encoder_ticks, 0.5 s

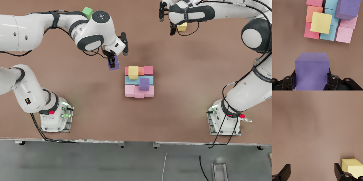R joints 24 12 10 -118 -6 132 -49, 492 -204 172, 3 -2 -100, 100 -5 3, 86. L joints -58 -17 -3 -144 -1 128 20, 213 156 227, -1 0 -100, -98 -18 1, 54. Camera -311 4 1156, 35 1 -94, 2 -100 -1
2319,2188,2160,707,1985,3545,1491,86,1386,1855,2015,407,2032,3503,2272,54

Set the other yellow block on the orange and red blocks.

2212,2357,2115,910,2009,3505,1321,86,1313,2013,1932,555,2037,3513,2221,40
